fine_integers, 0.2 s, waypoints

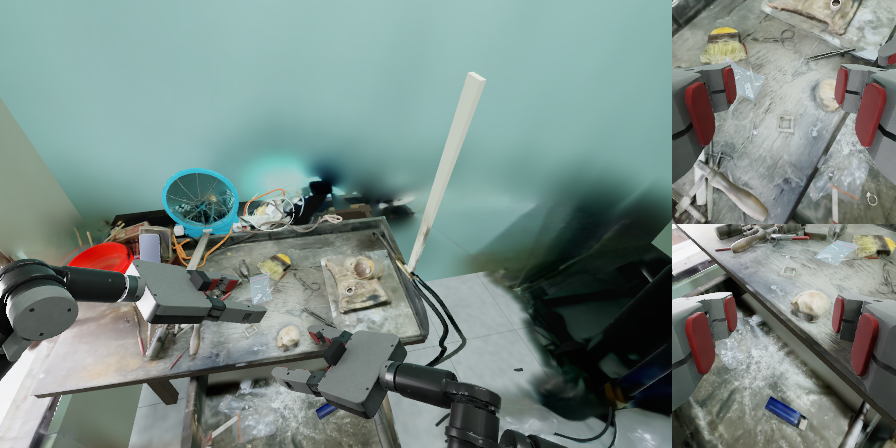R 433 84 79, 45 67 -59, 82 -57 -3, 106. L 549 215 131, 46 -50 -73, -75 -66 -2, 106. Base. Camera 75 -2 787, 75 0 -66, 0 -100 0
43320,8356,7889,-21960,-11189,-10884,10600,54857,21530,13107,24432,-11098,9742,10600,0,0,0

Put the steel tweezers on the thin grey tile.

43306,8345,7863,-21968,-11184,-10868,10600,54859,21521,13106,24437,-11082,9739,10600,959,-215,-31
